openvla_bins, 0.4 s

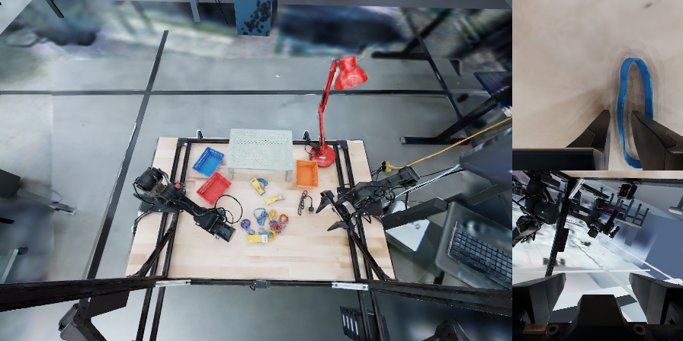R 275 202 840, -82 53 -23, 55 83 -4, 79. L -185 289 1002, -1 42 91, 92 36 -16, 14. Camera 1043, 0 -43 -90

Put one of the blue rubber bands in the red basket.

128 128 128 128 128 128 255 129 128 128 128 128 128 0
